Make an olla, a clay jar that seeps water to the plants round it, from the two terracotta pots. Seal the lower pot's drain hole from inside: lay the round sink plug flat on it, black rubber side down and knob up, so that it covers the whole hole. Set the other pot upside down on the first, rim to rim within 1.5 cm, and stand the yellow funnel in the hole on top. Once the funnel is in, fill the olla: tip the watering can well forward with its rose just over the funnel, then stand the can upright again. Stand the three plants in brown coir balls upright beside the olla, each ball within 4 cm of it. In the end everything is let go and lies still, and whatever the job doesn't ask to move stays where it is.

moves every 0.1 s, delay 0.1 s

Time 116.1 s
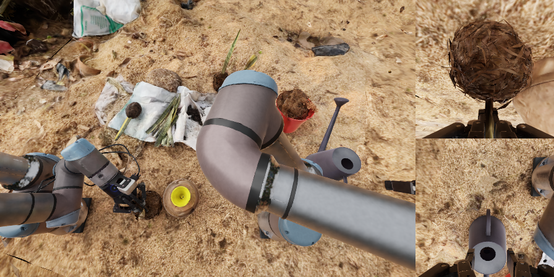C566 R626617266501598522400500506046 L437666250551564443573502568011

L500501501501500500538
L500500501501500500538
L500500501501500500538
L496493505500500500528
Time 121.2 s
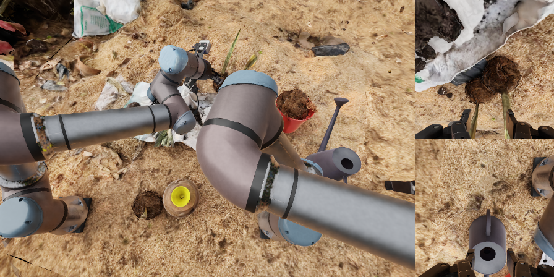C566 R626617266501598522400500506046 L509644394547571552429494571049

L505520541503484495500
L502513525502491497500
L501508513501495499500
L500505507
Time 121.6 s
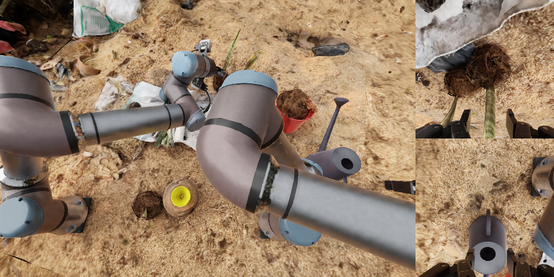C566 R626617266501598522400500506046 L511649406541567561419497559049

L500503503
L499502502
L499502501
L499502500
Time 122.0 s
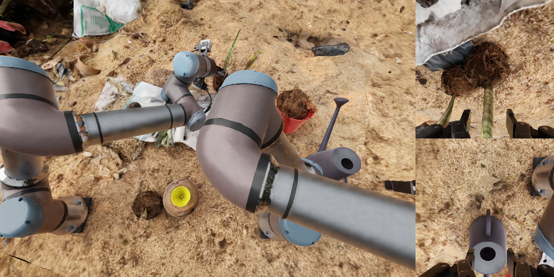C566 R626617266501598522400500506046 L511649407541567562418497557049

hold
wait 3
L507509509
L521531530
L532554551
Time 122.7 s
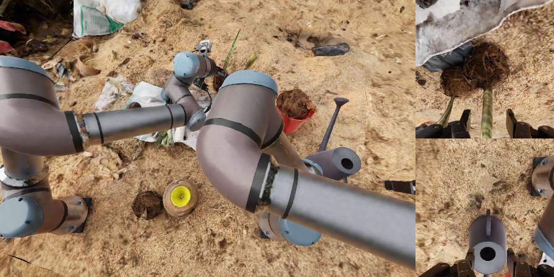C566 R626617266501598522400500506046 L511650408540567562418496557049

L534560556
L526550545
L517534530
L509519516
